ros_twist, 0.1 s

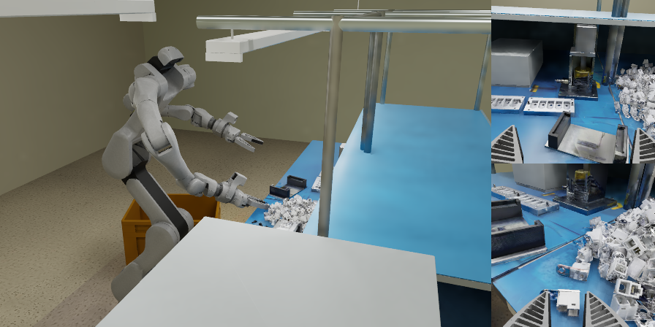R 464 -6 21, 64 62 -45, 70 -72 -1, 35. L 337 260 199, 93 0 -36, 1 -100 2, 119. Camera 993 -1658 848, -33 88 -34, 94 35 0

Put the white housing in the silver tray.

right_twist: {linear: {x: 0.012, y: 0.007, z: -0.010}, angular: {x: 0.00, y: 0.00, z: 0.00}}
right_gripper: {position: 0.036}
left_twist: {linear: {x: 0.000, y: 0.000, z: 0.000}, angular: {x: 0.00, y: 0.00, z: 0.00}}
left_gripper: {position: 0.119}
